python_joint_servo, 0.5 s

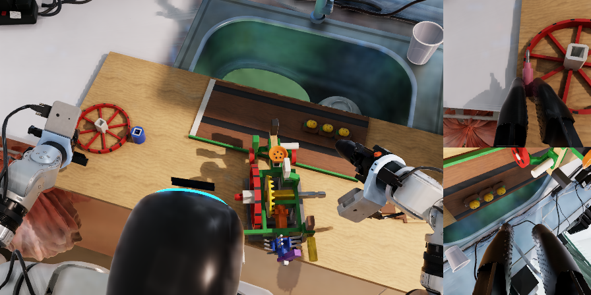R joints -21 -62 -12 0 -50 -64 33, 319 -192 150, 66 49 -56, -7 79 61, 21. L joints -6 74 -6 -7 -63 40 10, 330 316 45, 78 11 -62, -7 -96 -26, 9. Camera -90 -50 860, 47 8 -88, 16 -99 0
right.servo_j([-0.359, -1.085, -0.214, 0.000, -0.872, -1.125, 0.568])
right.gripper.move(0.021)
left.servo_j([-0.109, 1.294, -0.100, -0.124, -1.094, 0.697, 0.180])
left.gripper.move(0.009)

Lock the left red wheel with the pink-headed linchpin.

right.gripper.move(0.020)
left.servo_j([0.202, 1.283, -0.146, -0.270, -0.379, -0.058, 0.157])
left.gripper.move(0.000)
